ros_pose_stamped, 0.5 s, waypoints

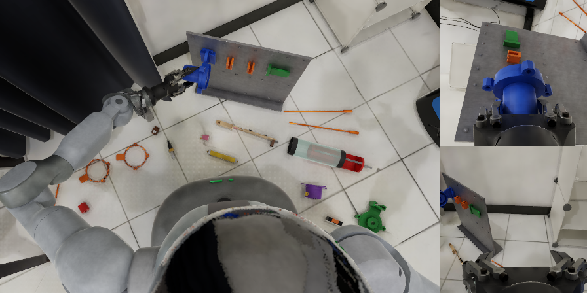R 306 -583 544, 70 38 -60, 48 -88 1, 97. L 562 80 327, 48 -86 -18, -24 7 -97, 56. Camera 123 19 1268, 18 -1 -98, -6 -100 0
right_pose: {position: {x: 0.3061, y: -0.5832, z: 0.5442}, orientation: {x: -0.866, y: -0.223, z: -0.435, w: 0.108}}
right_gripper: {position: 0.0966}
left_pose: {position: {x: 0.5622, y: 0.0805, z: 0.3265}, orientation: {x: -0.260, y: 0.723, z: -0.631, w: 0.105}}
left_gripper: {position: 0.0561}

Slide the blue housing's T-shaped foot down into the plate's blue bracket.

left_pose: {position: {x: 0.5605, y: 0.0805, z: 0.3162}, orientation: {x: -0.258, y: 0.727, z: -0.629, w: 0.096}}
left_gripper: {position: 0.0151}
